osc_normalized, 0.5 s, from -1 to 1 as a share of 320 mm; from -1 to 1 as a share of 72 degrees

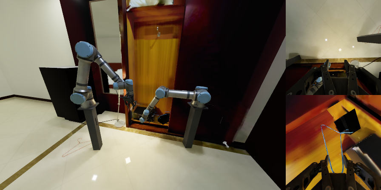R 342 -175 344, 75 -65 -11, 27 45 -85, 52. L -51 155 657, 2 0 -100, 29 96 0, 57. Camera -949 52 1154, 94 -3 -35, -3 -100 1

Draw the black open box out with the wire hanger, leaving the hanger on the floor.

[-0.014, 0.089, 0.010, 0.032, -0.008, 0.033, 0.71, 0.000, 0.000, 0.000, 0.000, 0.000, 0.000, -0.30]
